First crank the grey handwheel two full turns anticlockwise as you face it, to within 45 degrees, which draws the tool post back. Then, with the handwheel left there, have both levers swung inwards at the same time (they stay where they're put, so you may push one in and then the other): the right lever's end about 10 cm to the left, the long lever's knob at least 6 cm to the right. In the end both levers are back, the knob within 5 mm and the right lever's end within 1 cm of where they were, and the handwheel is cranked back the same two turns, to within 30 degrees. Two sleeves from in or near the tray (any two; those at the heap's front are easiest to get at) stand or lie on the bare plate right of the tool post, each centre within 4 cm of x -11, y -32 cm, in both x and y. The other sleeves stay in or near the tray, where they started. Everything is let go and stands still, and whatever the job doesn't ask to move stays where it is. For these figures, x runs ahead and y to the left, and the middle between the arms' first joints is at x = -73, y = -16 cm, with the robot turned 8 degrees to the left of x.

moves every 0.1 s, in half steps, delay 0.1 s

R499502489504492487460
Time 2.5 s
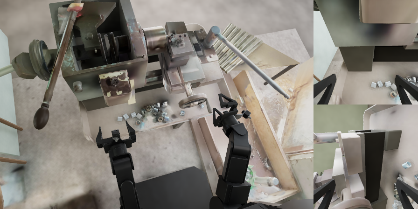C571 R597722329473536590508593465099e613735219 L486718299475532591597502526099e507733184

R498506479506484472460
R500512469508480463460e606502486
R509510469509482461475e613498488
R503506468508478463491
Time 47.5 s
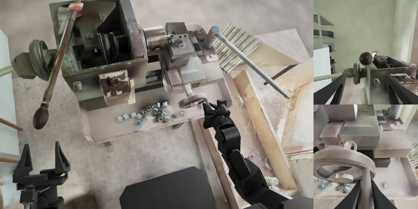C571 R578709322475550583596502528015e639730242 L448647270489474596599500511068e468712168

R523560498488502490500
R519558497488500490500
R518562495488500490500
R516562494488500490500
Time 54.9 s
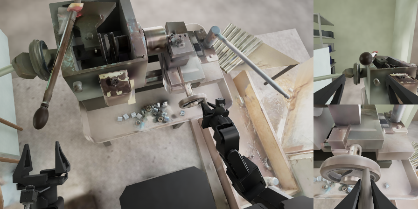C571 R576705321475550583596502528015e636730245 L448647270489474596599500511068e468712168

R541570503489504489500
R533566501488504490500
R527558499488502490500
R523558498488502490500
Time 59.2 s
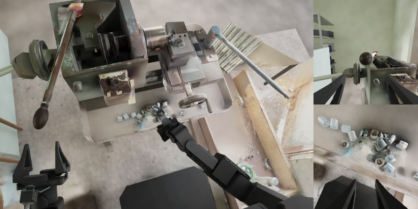C571 R539758310472588538579498561031e618729251 L448647270489474596599500511068e468712168

R506552524477500485500
R511554534478502481500
R508536538485502487500e487472554
R507534521486502492500e494476544
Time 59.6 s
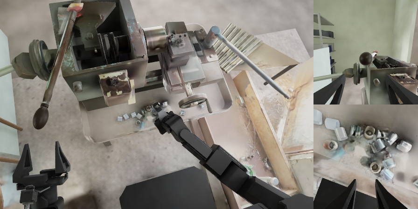C571 R538766316480595525579501561031e613725260 L448647270489474596599500511068e468712168

R516532519491500487500
R517530513492500492500
R515526513491500493500
R514522510493500494500
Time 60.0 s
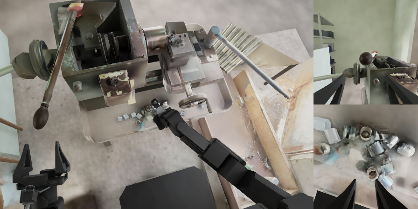C571 R539770319485596521579499561031e612721265 L448647270489474596599500511068e468712168

R511516511493502494500
R506516508493500496500e501482527
R502516507493500496500e500480529
R511512511500498492500
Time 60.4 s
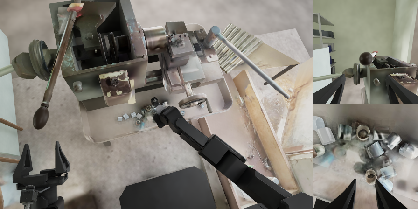C571 R538772321487598517578500562031e610719269 L448647270489474596599500511068e468712168

R515512504
R515510500
R513508499
R511508499
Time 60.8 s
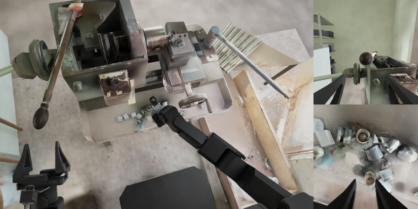C571 R539772321488598517579499562031e610718271 L448647270489474596599500511068e468712168

R511508499
R509508498
R509508498
R509508496
R509508498
R509508498
R509508496
R509508496
R507508498
R509508498
R509508496
R509508498
R509508498
R509508496
R507508498
R509508498
R509508496
R507506498
R507506498
R507506498
R507506498
R513510497
R519512497501502498500
R521510500
R517508499
R511506497e511498505
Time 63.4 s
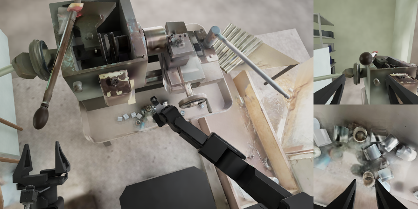C571 R540773322489598517579498561031e611718271 L448647270489474596599500511068e468712168

R509504496
R510500503
R507496504
R505496504
